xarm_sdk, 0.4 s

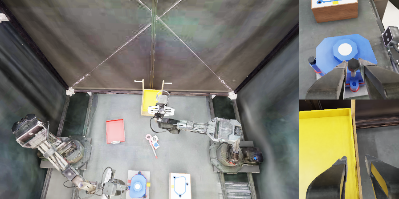R 292 -61 141, 81 -5 -58, -6 -100 1, 20. L -186 120 180, -7 -84 -54, -99 10 -2, 12. Camera -167 16 1135, 44 0 -90, 2 -100 1
right.set_servo_cartesian([292.2, -60.8, 141.0, 179.4, -54.5, -2.8])
right.set_gripper_position(230)
left.set_servo_cartesian([-185.7, 119.7, 180.1, -177.8, -57.3, -97.6])
left.set_gripper_position(144)

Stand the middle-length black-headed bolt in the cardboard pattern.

right.set_servo_cartesian([292.3, -60.8, 141.0, 179.4, -54.5, -2.8])
right.set_gripper_position(234)
left.set_servo_cartesian([-188.3, 83.2, 203.3, -179.3, -57.1, -93.0])
left.set_gripper_position(0)
